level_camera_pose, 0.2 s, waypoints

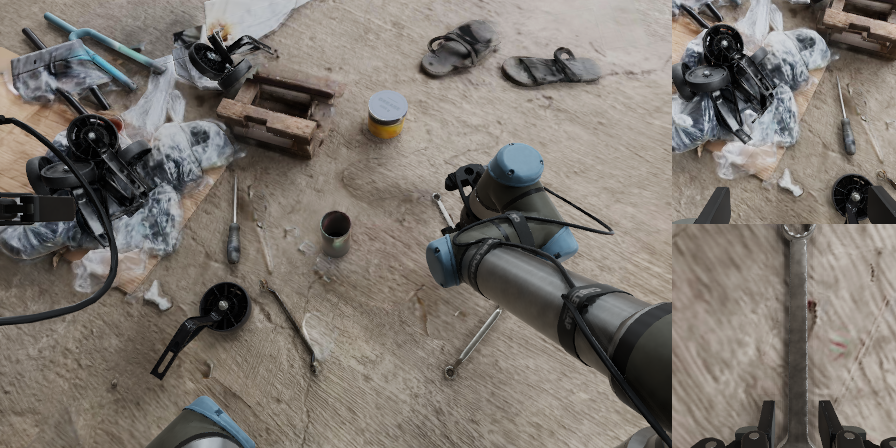R 279 873 398, -1 100 5, 94 0 34, 32. L -370 468 256, -3 88 48, 100 2 2, 88. Camera 895, 0 89 45, 100 0 0
R570718350499600505594500534032 L408617314497588548600502502088

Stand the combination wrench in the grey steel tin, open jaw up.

R570719350499600505594499534032
